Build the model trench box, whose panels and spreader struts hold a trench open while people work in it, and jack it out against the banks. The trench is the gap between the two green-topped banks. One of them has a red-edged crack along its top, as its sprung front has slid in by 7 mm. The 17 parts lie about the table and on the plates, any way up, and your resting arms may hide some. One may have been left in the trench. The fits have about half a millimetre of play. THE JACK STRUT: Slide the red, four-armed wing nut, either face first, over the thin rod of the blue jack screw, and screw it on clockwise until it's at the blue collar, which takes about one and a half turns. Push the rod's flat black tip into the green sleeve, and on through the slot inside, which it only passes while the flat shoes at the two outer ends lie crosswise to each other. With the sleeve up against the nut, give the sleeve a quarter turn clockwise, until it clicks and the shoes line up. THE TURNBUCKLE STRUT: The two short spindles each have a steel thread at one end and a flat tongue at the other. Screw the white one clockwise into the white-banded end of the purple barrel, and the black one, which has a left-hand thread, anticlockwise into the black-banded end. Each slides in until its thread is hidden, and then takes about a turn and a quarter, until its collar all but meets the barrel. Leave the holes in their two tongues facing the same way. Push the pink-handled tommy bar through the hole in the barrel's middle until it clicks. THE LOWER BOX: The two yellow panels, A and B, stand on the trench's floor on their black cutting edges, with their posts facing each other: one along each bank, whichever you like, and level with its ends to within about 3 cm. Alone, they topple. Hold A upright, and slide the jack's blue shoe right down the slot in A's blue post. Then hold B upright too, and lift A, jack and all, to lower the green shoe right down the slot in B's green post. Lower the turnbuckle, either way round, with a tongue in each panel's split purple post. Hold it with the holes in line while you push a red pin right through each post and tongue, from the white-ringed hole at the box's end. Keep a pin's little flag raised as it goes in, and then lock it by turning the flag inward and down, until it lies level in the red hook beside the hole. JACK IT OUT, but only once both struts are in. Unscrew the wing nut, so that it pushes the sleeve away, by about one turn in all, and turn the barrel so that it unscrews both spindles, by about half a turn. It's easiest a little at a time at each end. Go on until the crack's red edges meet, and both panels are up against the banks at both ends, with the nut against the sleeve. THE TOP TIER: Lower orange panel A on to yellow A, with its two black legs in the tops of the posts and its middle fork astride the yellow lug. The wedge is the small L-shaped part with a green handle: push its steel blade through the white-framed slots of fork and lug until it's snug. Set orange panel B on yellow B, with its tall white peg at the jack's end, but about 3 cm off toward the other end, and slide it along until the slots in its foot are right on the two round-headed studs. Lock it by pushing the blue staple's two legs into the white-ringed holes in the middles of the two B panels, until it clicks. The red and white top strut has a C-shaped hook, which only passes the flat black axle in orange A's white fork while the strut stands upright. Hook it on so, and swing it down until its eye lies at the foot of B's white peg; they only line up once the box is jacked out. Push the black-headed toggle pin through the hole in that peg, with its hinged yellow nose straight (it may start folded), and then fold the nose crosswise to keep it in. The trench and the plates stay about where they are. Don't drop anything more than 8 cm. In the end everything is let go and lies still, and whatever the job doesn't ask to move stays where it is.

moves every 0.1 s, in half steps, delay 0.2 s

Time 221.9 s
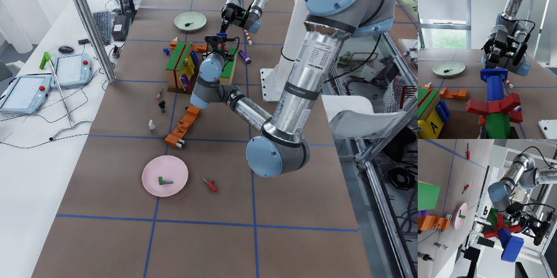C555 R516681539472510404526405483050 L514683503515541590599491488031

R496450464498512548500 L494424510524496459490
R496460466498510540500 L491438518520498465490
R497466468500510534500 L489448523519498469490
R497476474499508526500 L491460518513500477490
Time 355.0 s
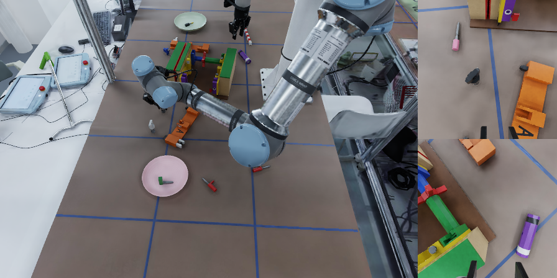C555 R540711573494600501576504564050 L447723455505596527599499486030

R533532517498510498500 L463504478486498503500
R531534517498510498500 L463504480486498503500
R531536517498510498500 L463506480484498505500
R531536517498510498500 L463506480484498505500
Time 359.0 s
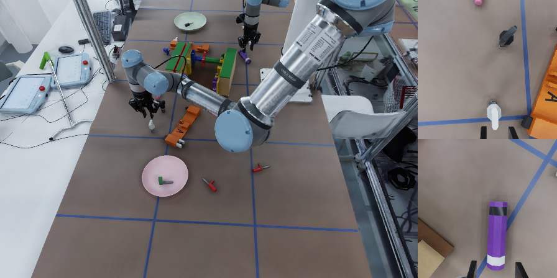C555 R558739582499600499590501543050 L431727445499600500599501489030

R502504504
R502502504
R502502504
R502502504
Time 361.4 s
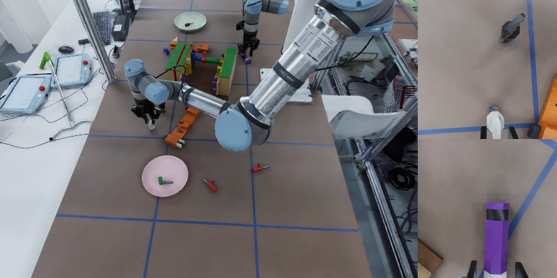C555 R558750583499600499590501543050 L431737445499600500599501489030

R500512498 L500514502
R500512498 L500512502
R500512498 L498512502
R500512498 L498512502
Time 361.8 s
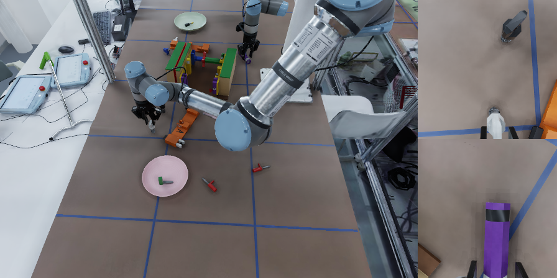C555 R558752583499600499590501543050 L431739445499600500599501489030

R500510498 L498510502
R500510498 L498510502
R498508498 L498510502
R498508496 L500510502
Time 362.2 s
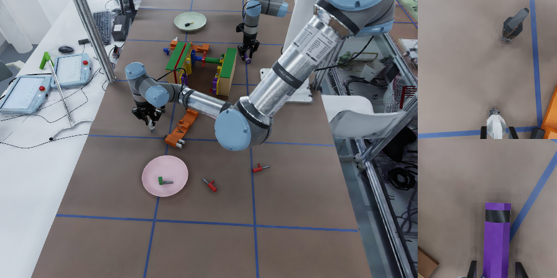C555 R558754583499600499590501543050 L431741445499600500599501489030

R498506496 L500508502
R500506496 L500508502
R500506498 L500506502
R500508498 L498508502
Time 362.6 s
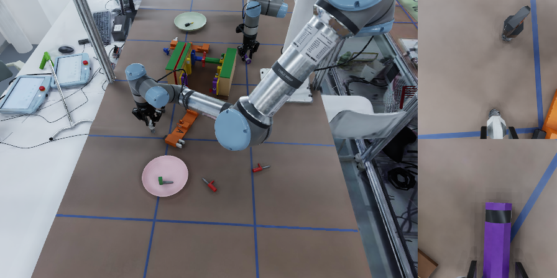C555 R558755583499600499590501543050 L431742445499600500599501489030

R500508498 L498508502
R500506498 L498506502
R500506498 L498506504
R500506498 L498506502
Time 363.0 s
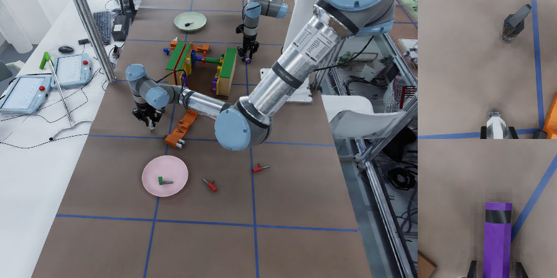C555 R558756583499600499590501543050 L431743445499600500599501489030

R500506498 L500506502
R498504498 L500504502
R498502498502500498460 L500502502500500500470
R498500498502500498460 L500502502500500500470
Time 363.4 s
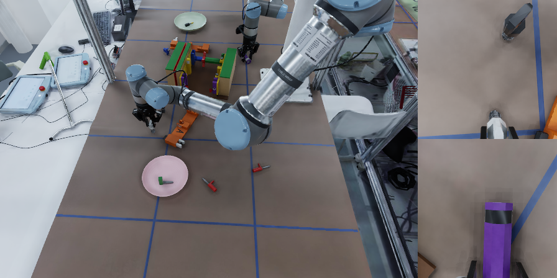C555 R558756583499600499590502543050 L431743445499600500599501489030

R500500498502500498460 L498502502500500500470
hold
R500500500500500500461 L498500502500500500475
R500500500500500500469 L500500500500500500475
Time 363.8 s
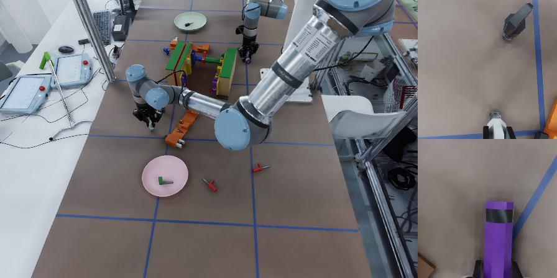C555 R558757582499600500590501543039 L431743445499600500599501489024

R500500500500500500469 L500500500500500500475
R500500500500500500469
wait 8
R500490500 L500500500500500500514
R500480500 L500500500500500500505
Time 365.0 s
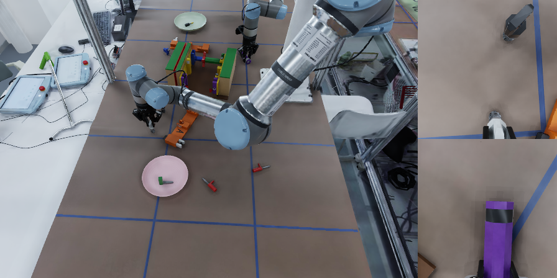C555 R558757582500600500590500543031 L431743445499600500599501489025

R500468500 L500500500500500500505
R500458500 L500500500500500500505
R498452502 L500500500500500500505
R500450502 L500500500500500500495
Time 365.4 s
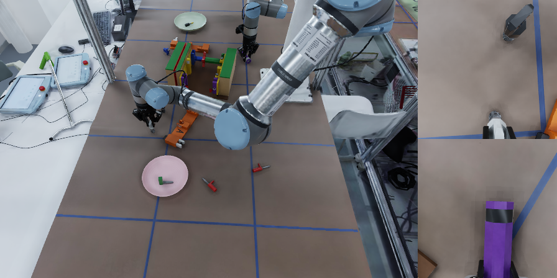C555 R558755582500600500590500543031 L431743445499600500599501489030

R500452502
R500464500 L500488500
R500476500 L500476500
R500486500 L500470500
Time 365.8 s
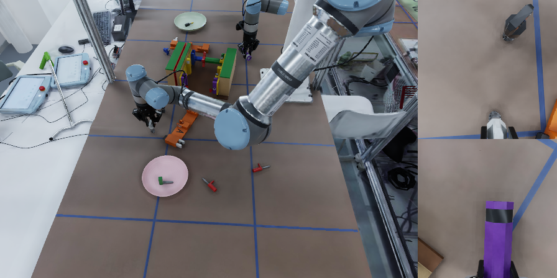C555 R558749582500600500590500543031 L431744445499600500599501489029

R500492500 L500464498
R500496500 L498460494
L500462496
L498462496
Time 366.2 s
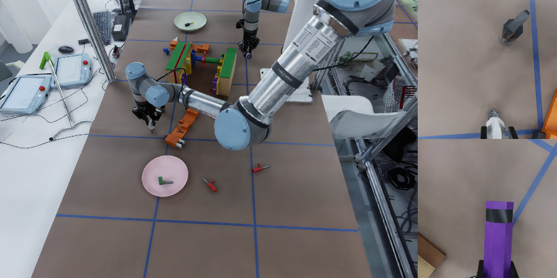C555 R558747582500600500590500543031 L431741446499600500599501489029

L498464496
L498466496
L498470496
L498472496
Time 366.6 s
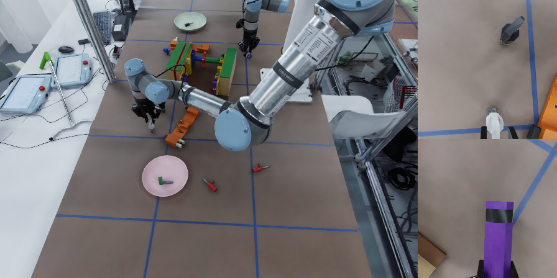C555 R558747582500600500590500543031 L431737446499600500599501489029

L498476496
L498478496
L498480496
L498482496
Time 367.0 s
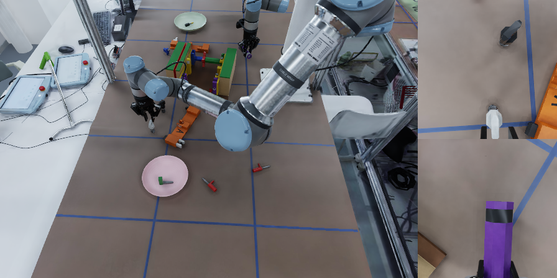C555 R558747582500600500590500543031 L431734446499600500599501489029

L498482496
L498484496
L498484496
L498486496
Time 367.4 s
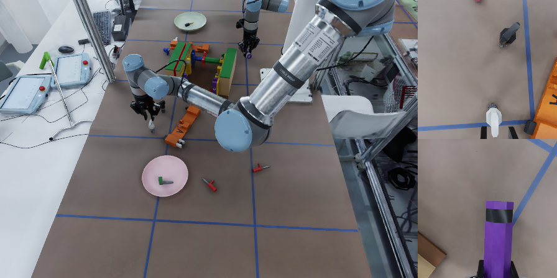C555 R558747582500600500590500543031 L431732446499600500599501489029

L498486496
L498486496
L498488496
L498488496
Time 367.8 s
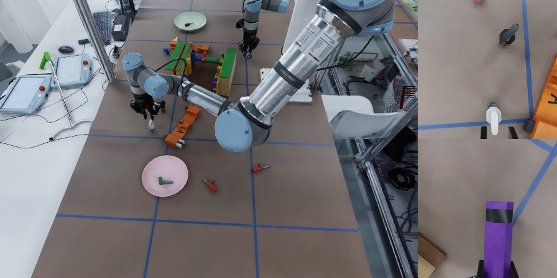C555 R558747582500600500590500543031 L431730446499600500599501489029

L498488496
L498488496
L498488496
L498488498
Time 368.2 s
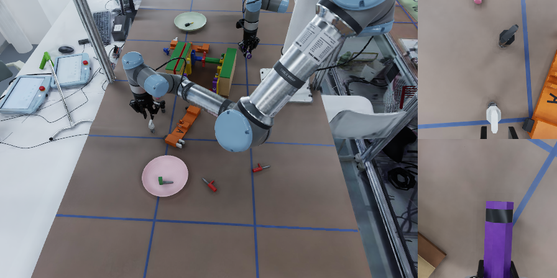C555 R558747582500600500590500543031 L431729446499600500599501489029

L498488498
L500490498
L498490498
L498492496
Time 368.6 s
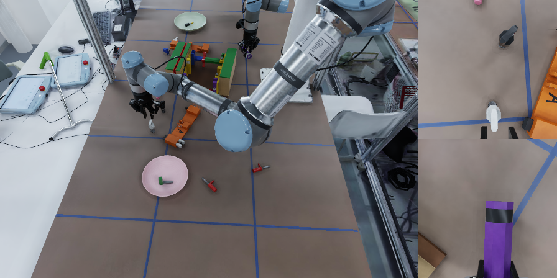C555 R558747582500600500590500543031 L431729446499600500599501489029

L498494496
L498496496
L498496496
L498496496
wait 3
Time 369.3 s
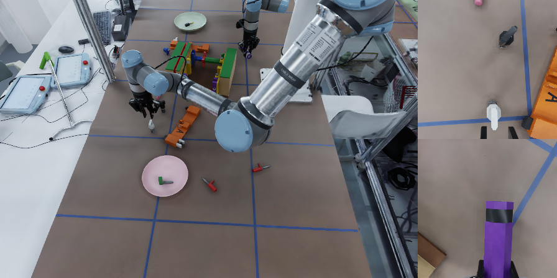C555 R558747582500600500590500543031 L431727445499600500599501489029

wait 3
L500514502
L500526502
L500536502
L502544504
L502544504
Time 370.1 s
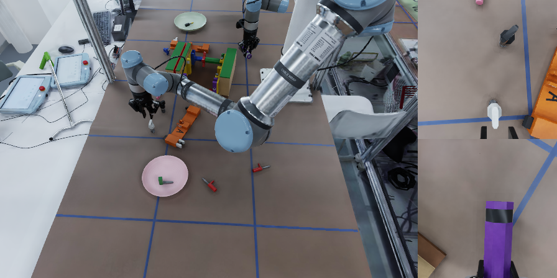C555 R558747582500600500590500543031 L431728445499600500599501489029

L500538504
L500534504
L500532504
L500530506
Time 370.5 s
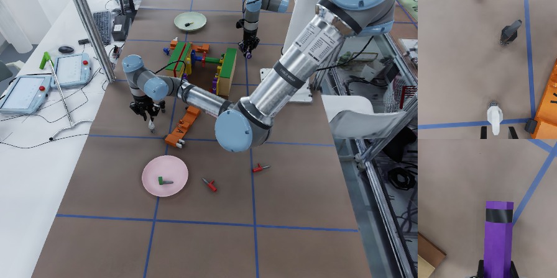C555 R558747582500600500590500543031 L431732445499600500599501489029

L500528506
L500526506502502500500
L500524506
L500522506
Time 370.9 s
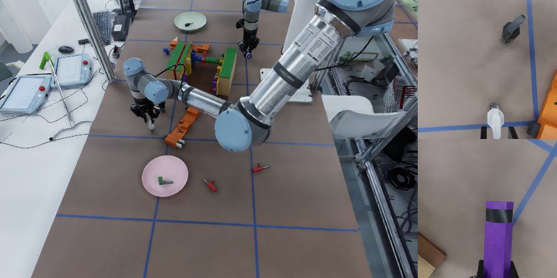C555 R558747582500600500590500543031 L431736445499600500599501489029

L502520506
L502518506
L502516506
L502514506
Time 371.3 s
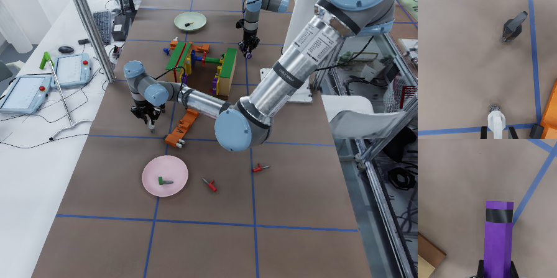C555 R558747582500600500590500543031 L431738445499600501599501488029

L500514506
L500514506
L500512506
L500512506
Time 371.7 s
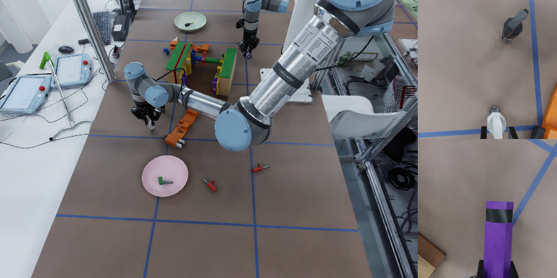C555 R558747582500600500590500543031 L431740445499600501599501488029

L500512506
L500512506
L502510506
L502508506
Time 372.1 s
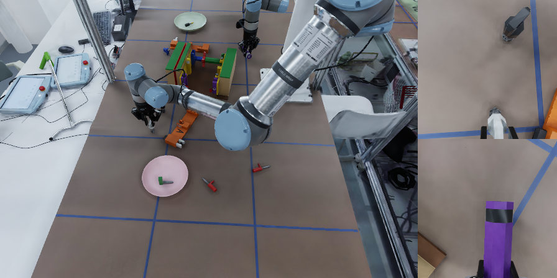C555 R558747582500600500590500543031 L431741445499600501599501488029

L502508506
L500510506
L500510506
L500508506
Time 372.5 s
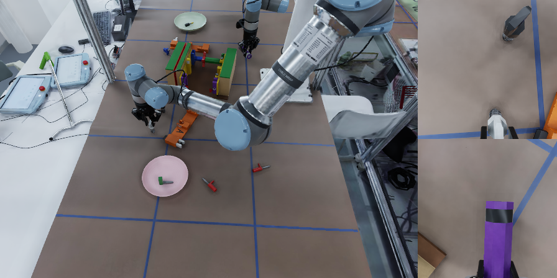C555 R558747582500600500590500543031 L431742445499600501599501488029

L500508504
L500508504
L500506504
L500504504
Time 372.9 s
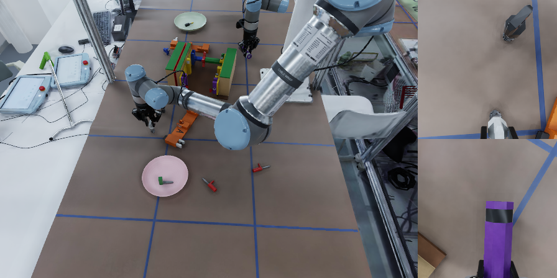C555 R558747582500600500590500543031 L431743445499600501599501488029

L500502502500500500470
L500500502500500500470
L500500502500500500470
hold
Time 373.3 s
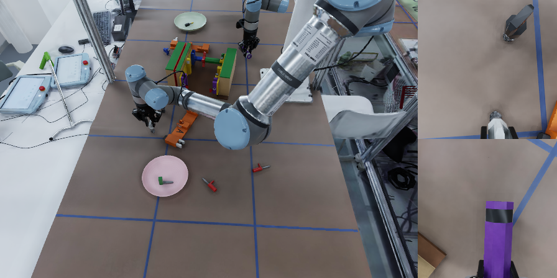C555 R558747582500600500590500543031 L431744445499600501599501488029

L500500500500500500475
L502500500500500500475
L502500500500500500475
hold
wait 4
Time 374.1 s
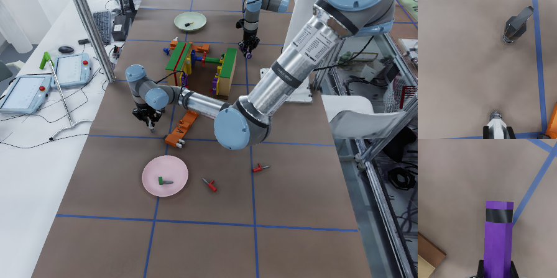C555 R558747582500600500590500543031 L431744446499600501599501488024

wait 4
L498500500500500500514
L498500500500500500505
L498500500500500500505
L498500500500500500505
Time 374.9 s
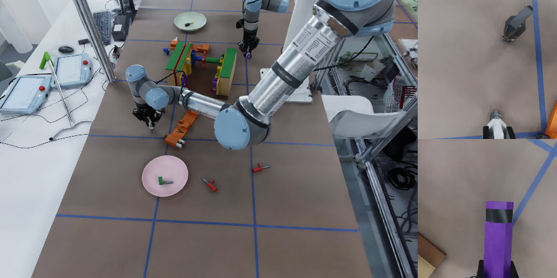C555 R558747582500600500590500543031 L431744446499600501599501488024

L498500500500500500505
L498498500500500500495
hold
hold
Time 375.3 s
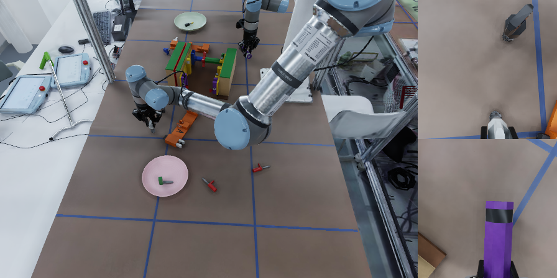C555 R558747582500600500590500543031 L431744446500600501599501488029

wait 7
L502486502
L502470500
L502442500
L502418498
L502410496
L502408496
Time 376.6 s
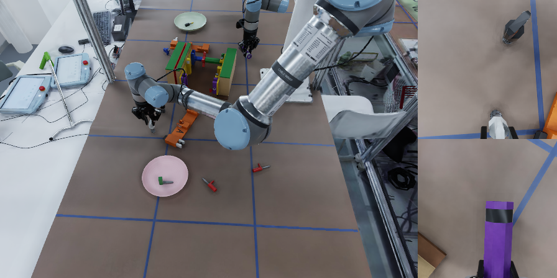C555 R558747582500600500590500543031 L431741446499600501599501488029

L502432496
L502456498
L502476498
L502488498
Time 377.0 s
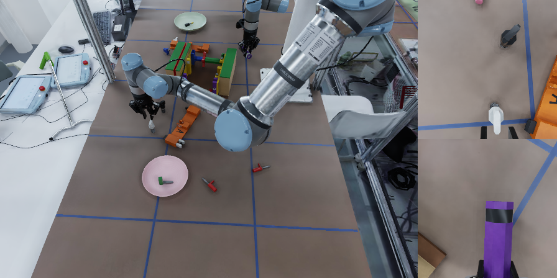C555 R558747582500600500590500543031 L431730446499600501599501488029

L502496498
hold
L500504498
L500506500
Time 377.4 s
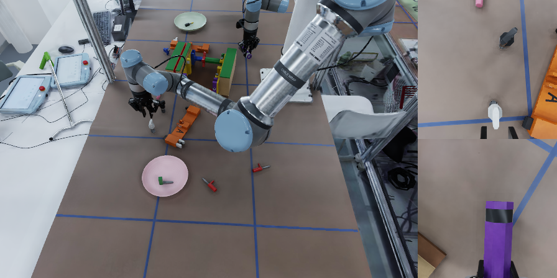C555 R558747582500600500590500543031 L431727446499600501599501488029

L500506500
L500506500
L500504500
hold
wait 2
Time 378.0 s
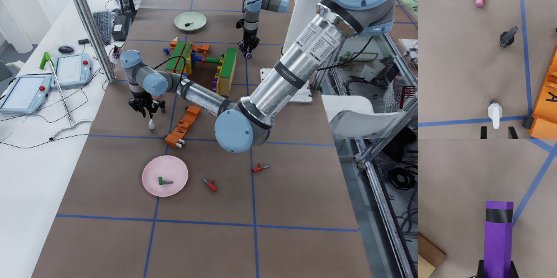C555 R558747582500600500590500543031 L431727445499600501599501488029

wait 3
L500512502
L500522502
L500532502
L498538502
L498538502500502500500
L498532502
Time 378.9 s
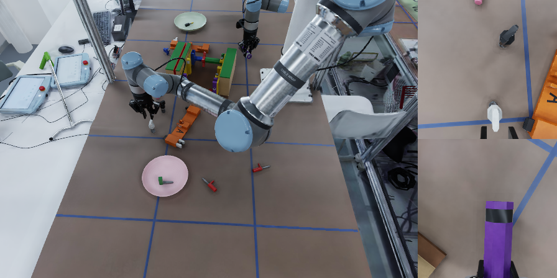C555 R558747582500600500590500543031 L431730445500600501599501488029

L498530502
L498528502
L498526502
L500524502
